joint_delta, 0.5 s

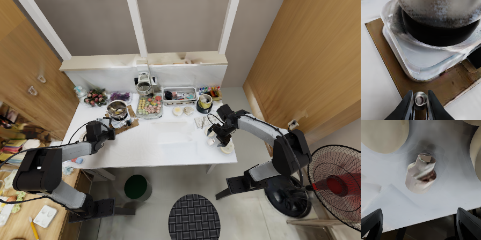R joints 16 86 55 -51 -20 69, 244 -267 81, 2 36 -93, -78 -58 -24, 80. L joints -9 100 42 18 1 1, 425 330 47, 75 -13 -65, -18 -98 0, 16. Camera -90 -23 861, 54 -8 -84, -15 -99 0

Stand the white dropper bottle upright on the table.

R498554551465543661499 L500482503488500500495
